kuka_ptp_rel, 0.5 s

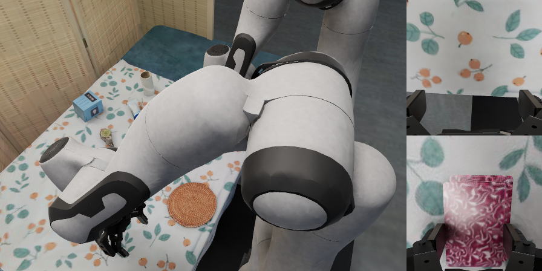R joints 14 6 -11 -165 10 171 -14, 345 -249 18, 0 0 -100, -62 -78 0, 52. L joints 20 -5 -13 -146 4 118 -41, 342 305 144, -39 4 -92, -1 -100 -4, 85. Camera 69 491 926, 25 -56 -79, -92 -40 0

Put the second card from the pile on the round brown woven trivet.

R: PTP_REL {A1 -0.29, A2 0.33, A3 0.23, A4 0.21, A5 0.26, A6 0.13, A7 -0.13}
R: GRIP(42.4)
L: PTP_REL {A1 0.05, A2 -0.17, A3 0.13, A4 0.20, A5 0.23, A6 -0.21, A7 0.13}
L: GRIP(85.0)
